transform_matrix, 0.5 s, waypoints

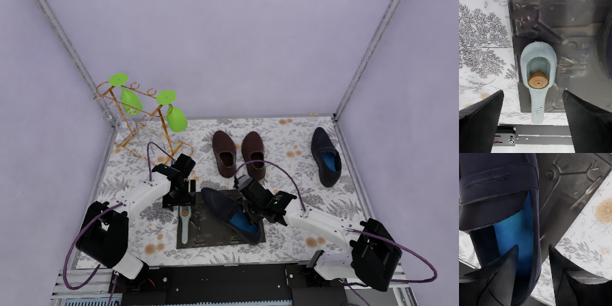R 202 -89 100, 40 29 -87, 56 -83 -2, 35. L 245 173 73, 16 2 -99, 5 -100 -1, 69. Camera -123 -7 973, 56 -1 -83, -2 -100 0
right matrix: 0.720 0.565 0.403 0.202 0.482 -0.825 0.294 -0.089 0.499 -0.017 -0.866 0.100; gripper: 0.035
left matrix: 0.987 0.047 0.157 0.245 0.045 -0.999 0.015 0.173 0.157 -0.008 -0.988 0.073; gripper: 0.069

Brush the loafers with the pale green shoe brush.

right matrix: 0.713 0.568 0.411 0.185 0.487 -0.823 0.294 -0.098 0.505 -0.009 -0.863 0.167
left matrix: 0.987 0.041 0.155 0.202 0.039 -0.999 0.014 0.186 0.155 -0.008 -0.988 0.138
